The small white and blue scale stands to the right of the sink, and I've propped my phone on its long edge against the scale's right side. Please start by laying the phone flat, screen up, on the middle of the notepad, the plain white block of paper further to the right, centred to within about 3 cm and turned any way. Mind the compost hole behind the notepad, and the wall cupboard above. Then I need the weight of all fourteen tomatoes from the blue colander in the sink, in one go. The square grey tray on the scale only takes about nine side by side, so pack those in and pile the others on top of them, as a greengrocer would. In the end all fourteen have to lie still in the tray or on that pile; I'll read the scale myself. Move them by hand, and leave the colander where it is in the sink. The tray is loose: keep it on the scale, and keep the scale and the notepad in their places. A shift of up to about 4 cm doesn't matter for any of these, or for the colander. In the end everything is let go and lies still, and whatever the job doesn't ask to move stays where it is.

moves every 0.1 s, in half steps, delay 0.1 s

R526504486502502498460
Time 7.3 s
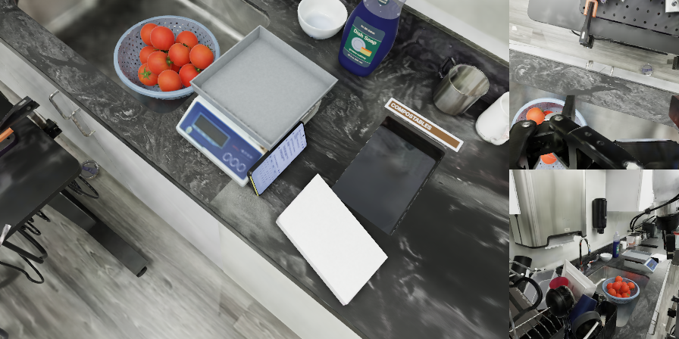C565 R390597385504597475410514541088e322499306

R553508471501502496460
R577512458503504492460
R592514448503502492460
R596516445503502490467
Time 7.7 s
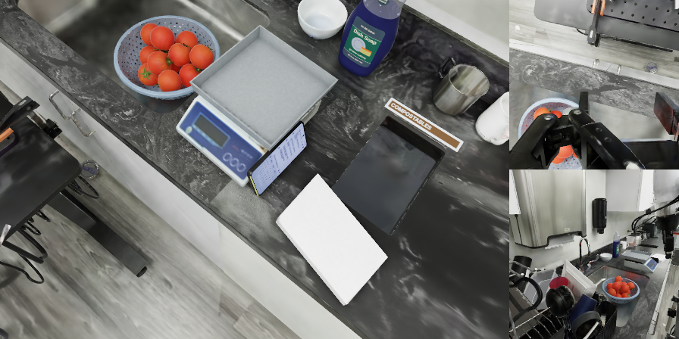C565 R396598382506597476411516543060e322499307

R596516447503502490477
R596516447503502490487
R596516449503502492500
R596516447501500492500
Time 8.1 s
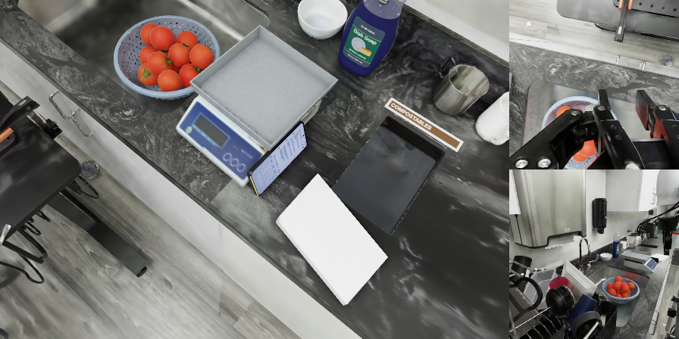C565 R407600375509597478413519545032e321498308

R596516447501500492500
R598516447501500492500
R598516449501502492500
R600514447501502492500
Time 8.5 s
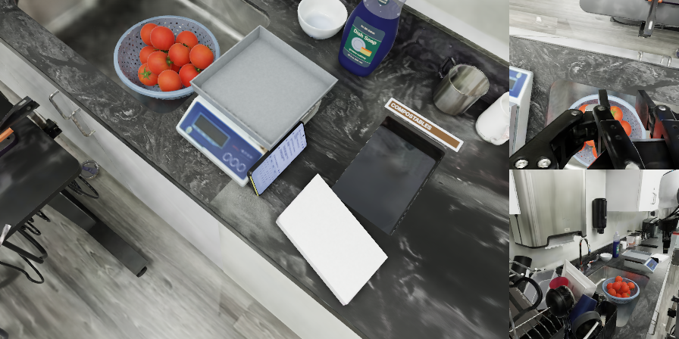C565 R421603367514597480415522547032e323496312

R602512448499502492500
R604512448499502492500
R606512448499502490500
R608512445499502490500
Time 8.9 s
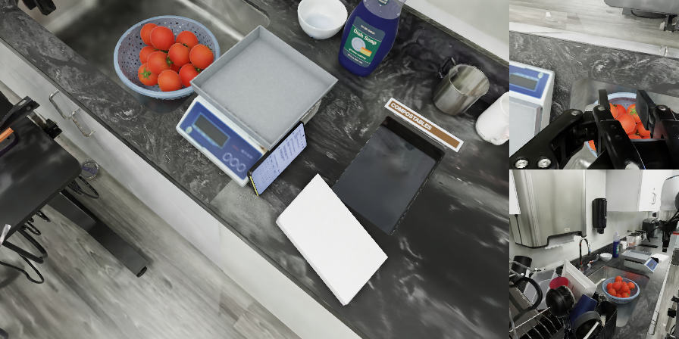C565 R433605360518597482417524550032e327494316

R606512446499500492500
R608512444499500492500
R608512444499500492500
R610512443499502490500
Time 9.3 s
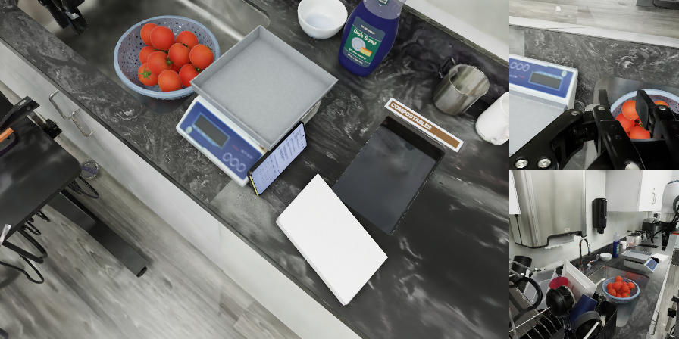C565 R446607354522596484419527552032e335492321

R610514443497502490500
R610514443497502490500
R608514444497500490500
R609516441497500490500
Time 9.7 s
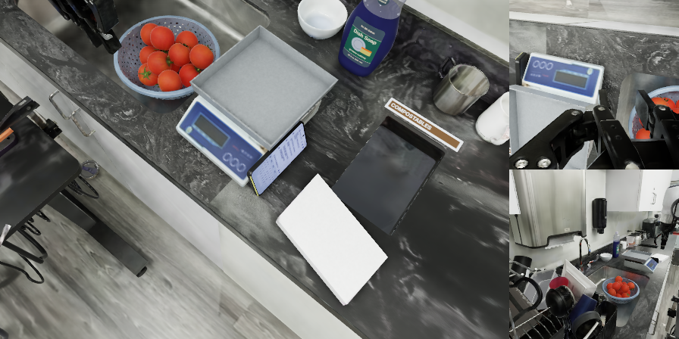C565 R459609347526596485421529554032e344490325

R609516441497500490500
R609516441499502492500
R610518443499502492500
R610520445501502490500
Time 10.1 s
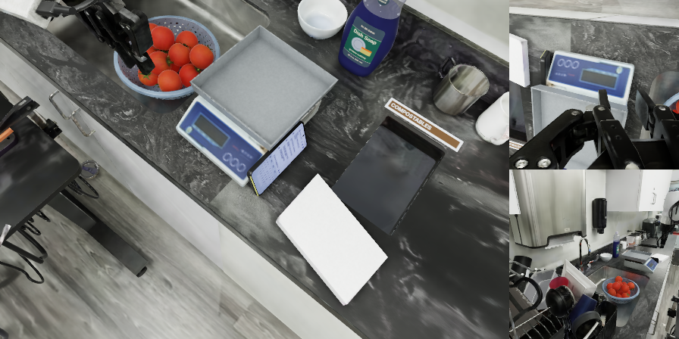C565 R472611339530594485423533555032e354490329

R608522447501504490500
R606526448501504490500
R606530448501504490500
R606534448499502490500
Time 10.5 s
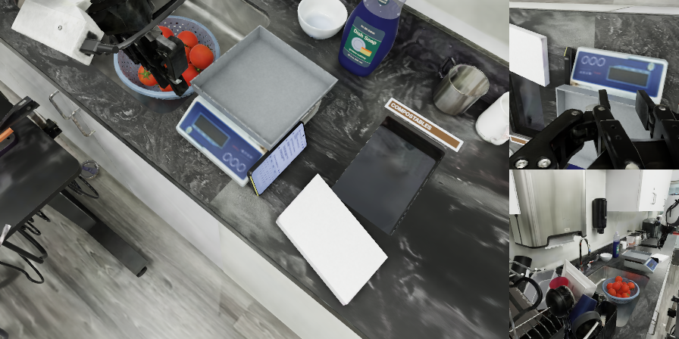C565 R484613333534593487427535558032e365492334

R602548450499502490500
R595560455499502490500
R586566464499502492500
R567552475
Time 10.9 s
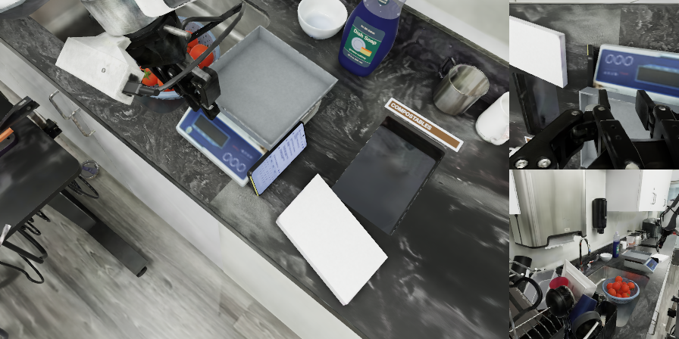C565 R496619326538592487430538560032e377496339

R556548483
R549540488
R543536488499498496500
R539534489
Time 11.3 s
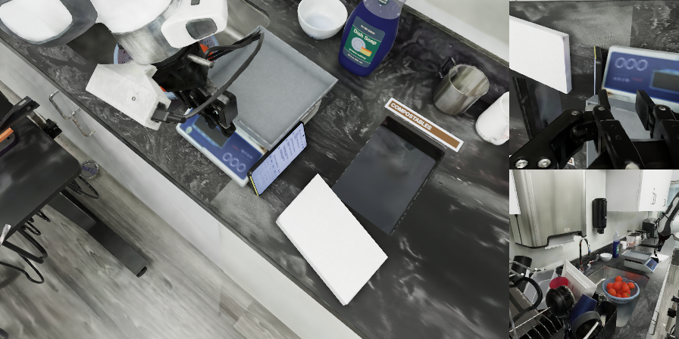C565 R501627324539591487430539560032e386501342

R535530489499500496500
R533524490
R531520492501500496500
R529518492
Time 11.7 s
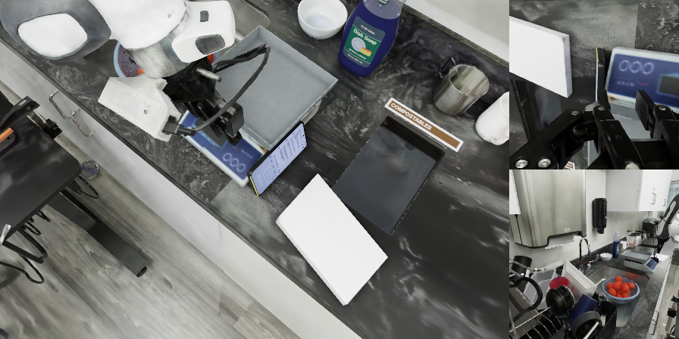C565 R504632323539591486431539561032e391504342

R527518492
R527516492
R525510493
R522506495
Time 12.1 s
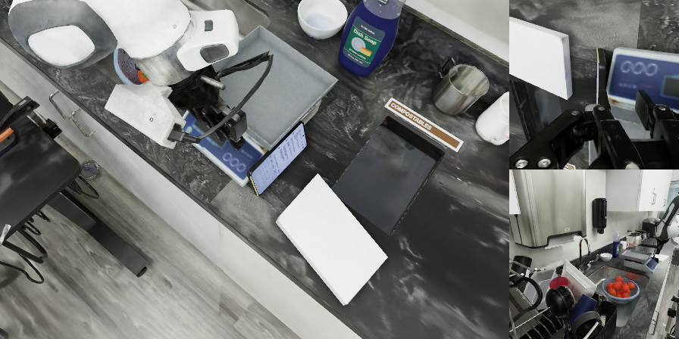C565 R505634323540591487431539561032e393505342

R520502495
R518500496
R518498496
R518498496
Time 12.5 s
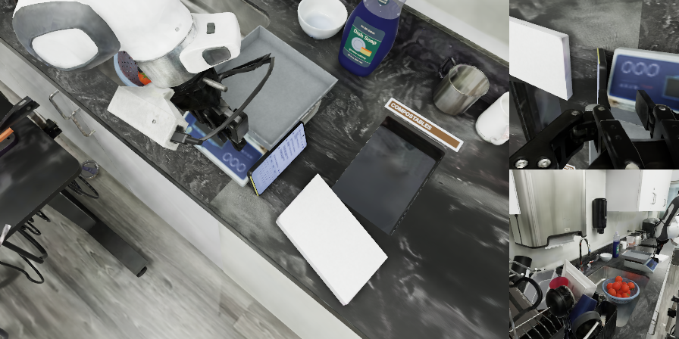C565 R506635323540591487431539561032e394506342

R516500496
R512502496
R506502499
hold
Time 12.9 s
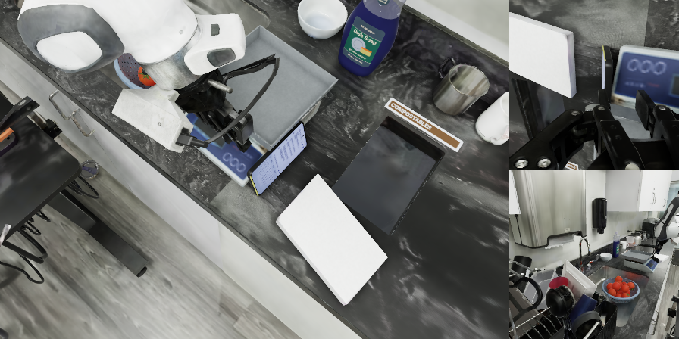C565 R507635322541590487431540561032e395507342

hold
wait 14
R507522489
R515546478
R522568471
